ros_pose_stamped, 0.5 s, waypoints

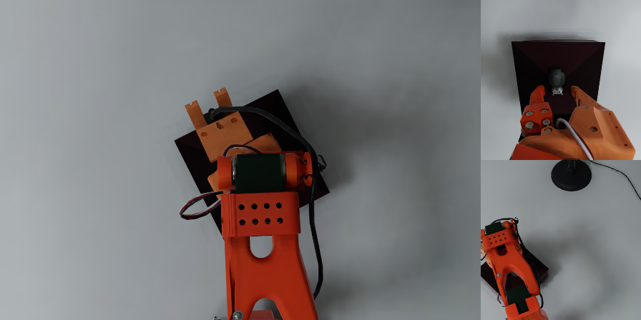R 189 7 88, -2 0 -100, -48 88 2, 33. Camera 190 33 606, 2 -2 -100, 2 -100 2
pose: {position: {x: 0.1892, y: 0.0072, z: 0.0878}, orientation: {x: 0.246, y: -0.969, z: -0.005, w: 0.011}}
gripper: {position: 0.0330}

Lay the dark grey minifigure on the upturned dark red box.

pose: {position: {x: 0.1780, y: 0.0584, z: 0.1216}, orientation: {x: 0.365, y: -0.923, z: 0.004, w: -0.124}}
gripper: {position: 0.0341}
